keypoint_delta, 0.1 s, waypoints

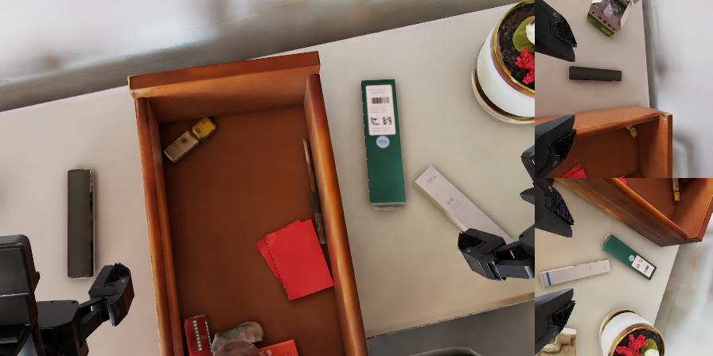R 263 807 174, -24 88 41, 83 -4 55, 71. L -219 803 107, -2 81 59, 100 -3 8, 73. Camera 976, 0 97 26, 100 0 0

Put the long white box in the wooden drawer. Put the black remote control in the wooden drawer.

R501505519512508484497509483 L486504532492510485505507486
